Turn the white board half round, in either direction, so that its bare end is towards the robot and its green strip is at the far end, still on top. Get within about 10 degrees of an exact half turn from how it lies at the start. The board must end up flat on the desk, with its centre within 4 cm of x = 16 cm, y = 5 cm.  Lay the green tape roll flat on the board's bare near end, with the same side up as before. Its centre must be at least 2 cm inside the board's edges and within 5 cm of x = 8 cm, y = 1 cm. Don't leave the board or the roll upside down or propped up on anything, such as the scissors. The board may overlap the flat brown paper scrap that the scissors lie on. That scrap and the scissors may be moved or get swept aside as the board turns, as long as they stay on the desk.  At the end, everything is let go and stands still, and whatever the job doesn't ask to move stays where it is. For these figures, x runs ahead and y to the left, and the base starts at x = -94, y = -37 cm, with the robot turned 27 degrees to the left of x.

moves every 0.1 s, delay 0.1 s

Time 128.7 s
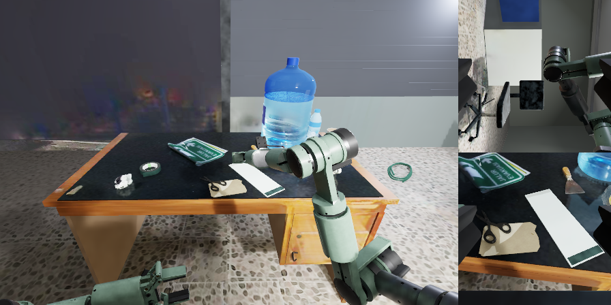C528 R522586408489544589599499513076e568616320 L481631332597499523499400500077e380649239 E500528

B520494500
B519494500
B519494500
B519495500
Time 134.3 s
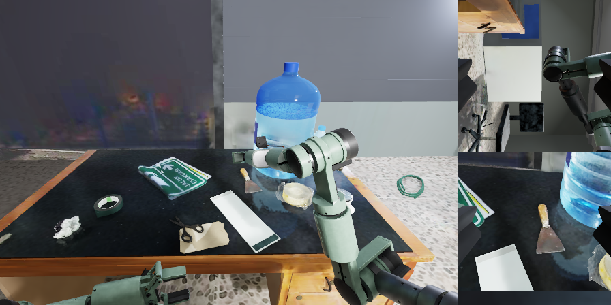C528 R520585405487544589599499515076e567615317 L480630328597499525499400500077e381647234 E500528

R500502500500499500460 L502501501499500500472
R499505500500498499460 L505501501499500500472
R495518500497493498460 L517504503500500500479
R492529500494487497460e522509503 L527507505e504502509
R489544501491481496471e531512504 L542511508500500499506e510504515
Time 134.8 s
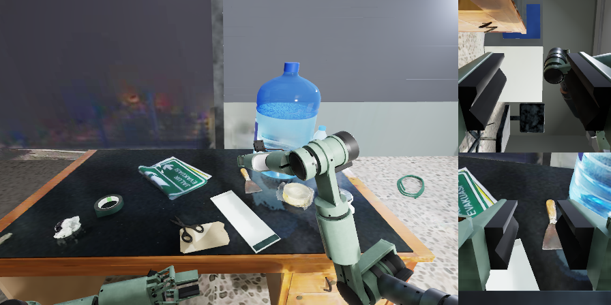C528 R517592404478548585597498526015e571617317 L487632329597499525499400501046e385648236 E500528

R486554501489476495484 L553515510
R487556500488476495500 L559514511
R487554500489478495500 L560513511e524504525
R490541500492483496500 L552511509e513502526
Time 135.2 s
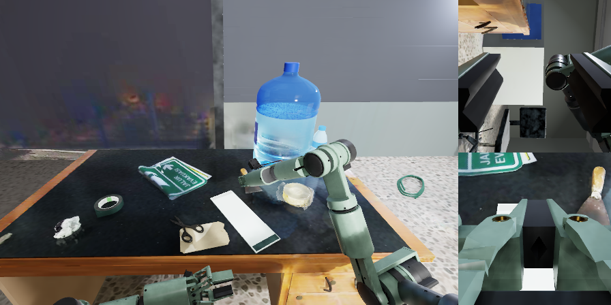C528 R510615404456564564581497559000e582621318 L511638334597499525499400501047e394650243 E500528

R494529500494488498500 L542510508
R497515500496494499500 L527506506
R499505500 L515502503e493500516
L506501502e486500513
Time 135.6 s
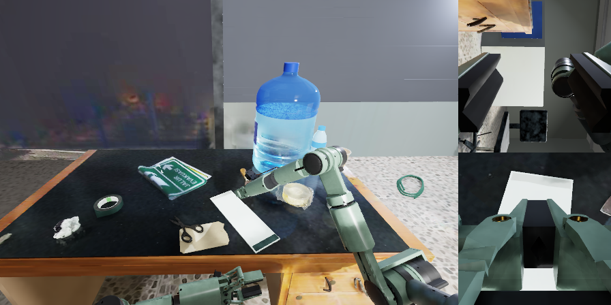C528 R509623404451568555574499567000e586621319 L523641336597499525499400501047e398650250 E500528

L502501499
hold
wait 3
R499502502
R497502504
